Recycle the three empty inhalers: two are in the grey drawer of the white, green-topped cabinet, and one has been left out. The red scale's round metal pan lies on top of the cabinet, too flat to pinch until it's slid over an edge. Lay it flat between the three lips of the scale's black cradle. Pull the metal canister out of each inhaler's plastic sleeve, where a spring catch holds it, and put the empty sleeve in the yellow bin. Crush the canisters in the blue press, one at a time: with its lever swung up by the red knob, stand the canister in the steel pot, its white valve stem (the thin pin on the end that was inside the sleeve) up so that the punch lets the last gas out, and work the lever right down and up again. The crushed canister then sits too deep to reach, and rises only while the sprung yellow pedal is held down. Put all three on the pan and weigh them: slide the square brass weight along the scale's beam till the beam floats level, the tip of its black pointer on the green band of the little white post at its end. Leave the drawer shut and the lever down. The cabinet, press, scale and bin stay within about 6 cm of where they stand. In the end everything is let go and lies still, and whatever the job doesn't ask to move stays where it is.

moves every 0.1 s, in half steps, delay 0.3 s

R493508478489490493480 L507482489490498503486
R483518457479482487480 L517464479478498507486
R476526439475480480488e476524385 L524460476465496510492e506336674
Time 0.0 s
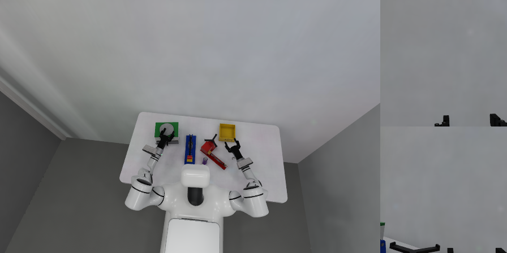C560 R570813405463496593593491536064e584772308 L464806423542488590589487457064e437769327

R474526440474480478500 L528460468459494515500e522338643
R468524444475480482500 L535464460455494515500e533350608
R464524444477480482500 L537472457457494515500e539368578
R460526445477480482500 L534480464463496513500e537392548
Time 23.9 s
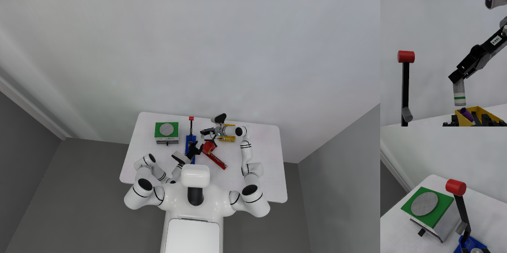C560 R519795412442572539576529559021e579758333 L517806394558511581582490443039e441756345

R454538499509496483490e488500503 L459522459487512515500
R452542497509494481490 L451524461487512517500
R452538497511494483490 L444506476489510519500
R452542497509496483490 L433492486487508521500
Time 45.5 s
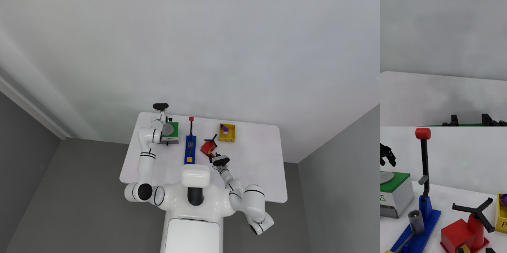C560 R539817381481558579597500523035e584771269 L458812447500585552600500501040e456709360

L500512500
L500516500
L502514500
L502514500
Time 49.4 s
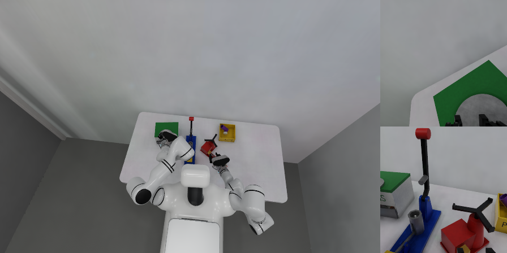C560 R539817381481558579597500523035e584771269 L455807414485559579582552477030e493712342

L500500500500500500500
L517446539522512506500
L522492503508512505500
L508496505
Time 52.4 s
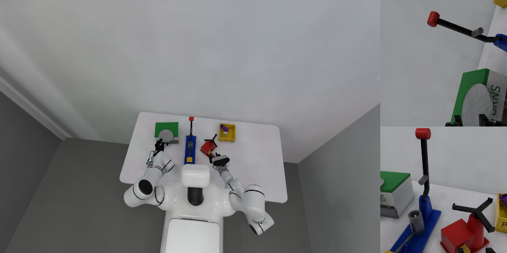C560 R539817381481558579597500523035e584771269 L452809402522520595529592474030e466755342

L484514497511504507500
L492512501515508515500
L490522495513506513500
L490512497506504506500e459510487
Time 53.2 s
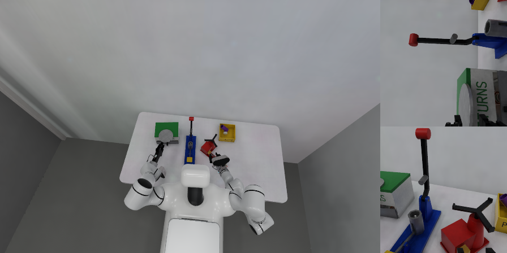C560 R539817381481558579597500523035e584771269 L452816401533505594508599492030e448767332

L488510495504502506500
L490504497
L494502500
L496502500
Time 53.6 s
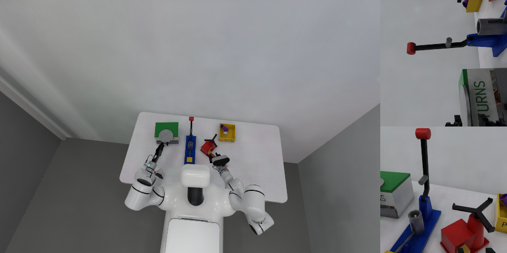C560 R539817381481558579597500523035e584771269 L452818401537499593500600501030e441770326

L494502500
L494502500
hold
hold
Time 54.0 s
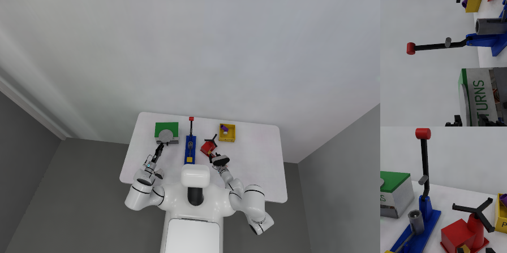C560 R539817381481558579597500523035e584771269 L452818401537499593500600501030e440770325

hold
L506500526
L512500553
L514496553
L511496539
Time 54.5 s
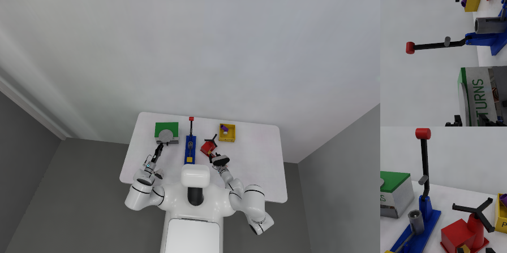C560 R539817381481558579597500523035e584771269 L451819401537500593500600500030e440770325

L507498520500498498469e503494512
L502496506500498498469e503494510
L502498500500500500483
L500500500500500500495
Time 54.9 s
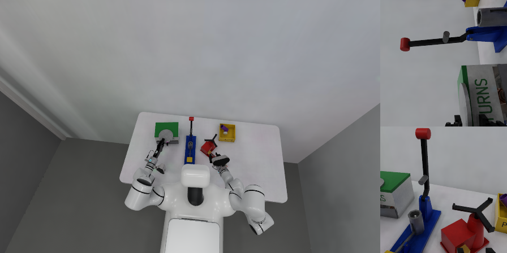C560 R539817381481558579597500523035e584771269 L453819410537500593500600501024e439770327

L500500502500500500495
L500500502500500500495
L510480495498502500495
L519460491
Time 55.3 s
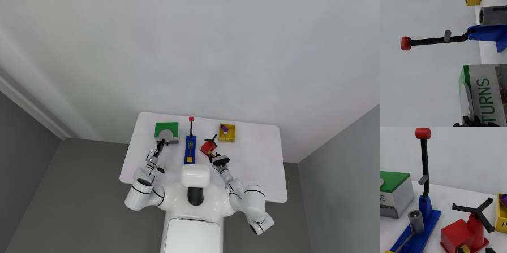C560 R539817381481558579597500523035e584771269 L454818410536499593500600501006e440769328

L551460487502508500495
L571476477502514500495
L574490469500514500495
L545492483500508500495
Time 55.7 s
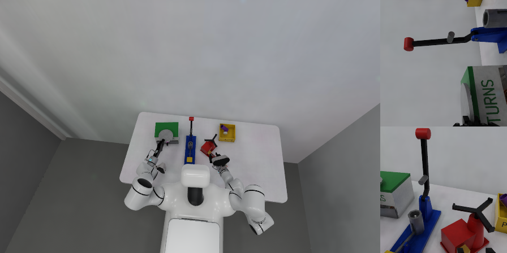C560 R539817381481558579597500523035e584771269 L456814409537501593499600499006e445766334

L547492483500506500495e507488516
L558492474500508500495e509484517
L570486471500514498495
L541490485500508500495
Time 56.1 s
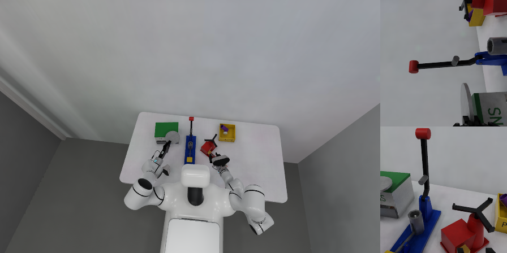C560 R539817381481558579597500523035e584771269 L467813404543502590498600498006e451764336

L547492483500508500495
L561492478500510500495e515488511
L576490473498512498495e515486513
L541490485500508500495
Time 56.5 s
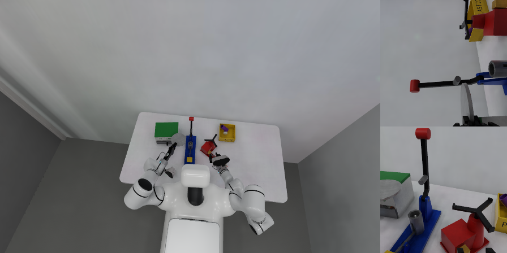C560 R539817381481558579597500523035e584771269 L478812399549504587497600498006e455761339

L542490493502508500495
L562494492500510500495
L577494489498512500495e519482513
L578496497498512502495e511478517
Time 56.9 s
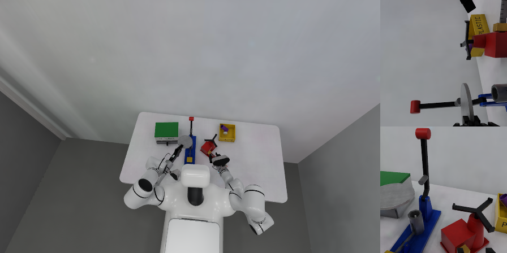C560 R539817381481558579597500523035e584771269 L488811396554505584497600497006e457759341

L573494507498512500495
L571492511500510500495
L546494505500506500495
L547496507500506500495e497488512
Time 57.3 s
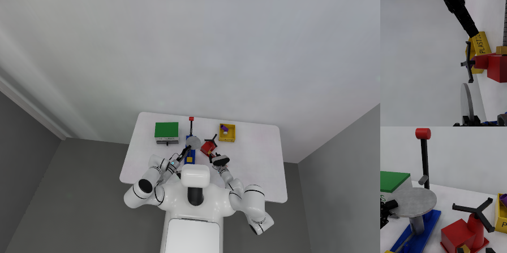C560 R539817381481558579597500523035e584771269 L503811394560507580495600495006e461756343

L561498516500508502495e495486514
L568492523500510500495
L539492515502506500495
L541494511502506500495
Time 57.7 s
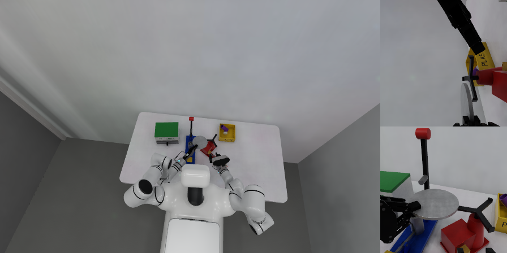C560 R539817381481558579597500523035e584771269 L514812396564509576494600494006e464753344

L549500513498508500495e494494506
L551494515500508500495e491494509
L531496518
L525496514500502500495
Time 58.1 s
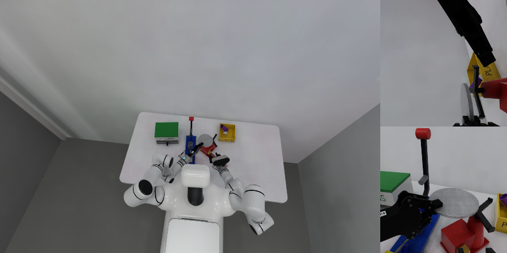C560 R539817381481558579597500523035e584771269 L524811399568510573493600493006e466751345

L520496507
L516502503e486508499
L514508503502502500495e480516495
L504512506
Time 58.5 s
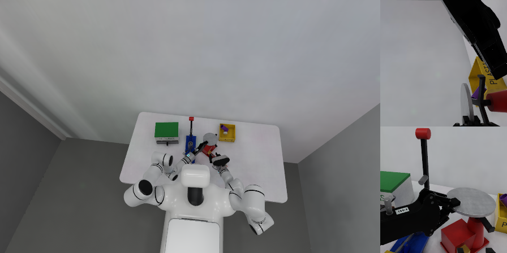C560 R539817381481558579597500523035e584771269 L531811402570510571492599493006e465751346

L503508508500500500495
L508510501
L510510499
L508506497e485516491
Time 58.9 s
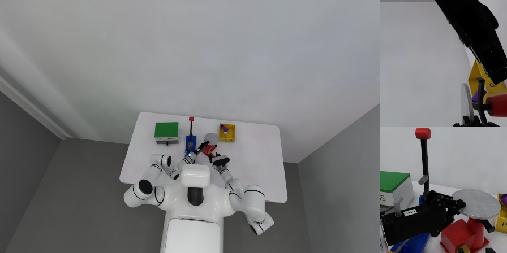C560 R539817381481558579597500523035e584771269 L533813403571510570492599493006e463753345

L506502498e484510497
L496500504
L496496506
L498496502
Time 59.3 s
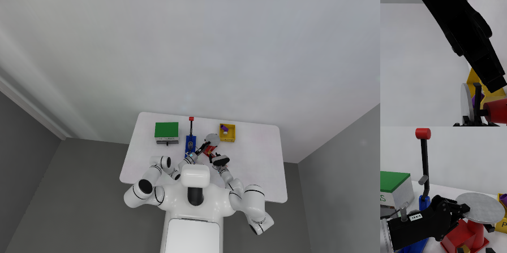C560 R539817381481558579597500523035e584771269 L535815402571511569492599493006e462755344

L498496502
hold
hold
hold
hold
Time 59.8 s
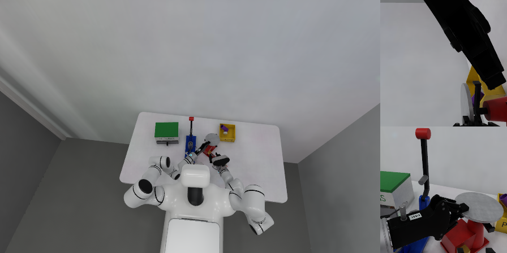C560 R539817381481558579597500523035e584771269 L534815403571511570492599493006e461755344

hold
L500504500
L500508500
L502514500
L506518498
L506514500e489518485
L506510500e487514489
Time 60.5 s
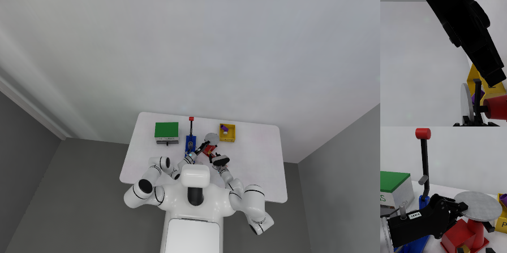C560 R539817381481558579597500523035e584771269 L534815404571510570493600493006e461756343

L500512502500502500519
L498512504500500500519
L502516496500500502514
L504518494
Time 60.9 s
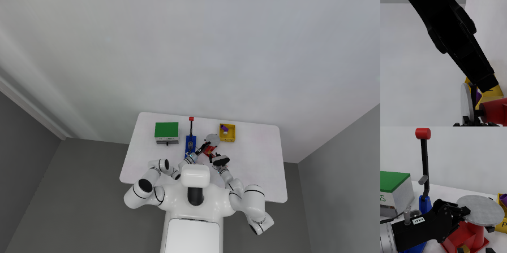C560 R539817381481558579597500523035e584771269 L535817404571510569493600493007e460759340

L504514496
L502508496
L491502487
L480502477
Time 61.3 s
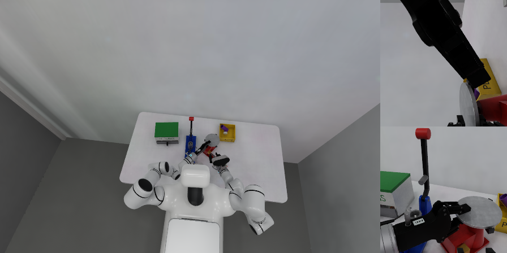C560 R539817381481558579597500523035e584771269 L535819404571509570492600494023e459761338

L479500481
L485500493
L489500493e478500503
L489500491e476502502
